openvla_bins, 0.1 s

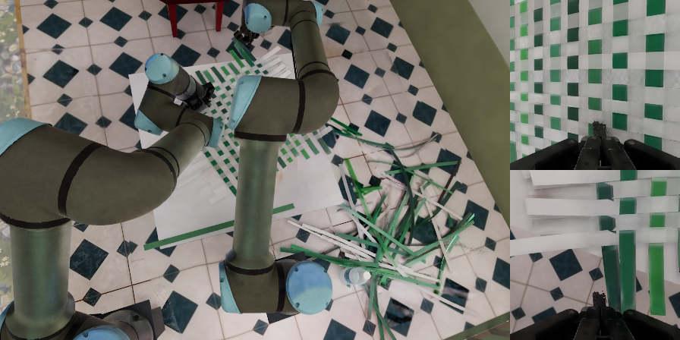R -27 -466 1209, -14 33 93, -82 49 -30, 0. L -167 -224 1096, 21 8 97, -80 59 13, 0. Camera 989, 15 -33 -93

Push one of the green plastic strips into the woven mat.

134 123 123 128 127 128 0 128 128 126 127 128 128 0
